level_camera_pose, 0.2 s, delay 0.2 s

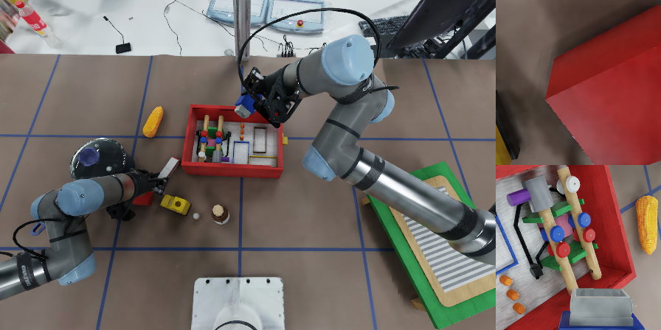R 18 534 403, -51 79 34, -72 -61 33, 50. L -288 770 246, 25 87 43, -87 0 49, 28. Camera 788, 1 93 36, 100 -1 0
R505634351449579534428439533050 L428693311525587543413500549028

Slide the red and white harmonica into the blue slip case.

R505634351449579534428439533010 L428691311524587543413500549000
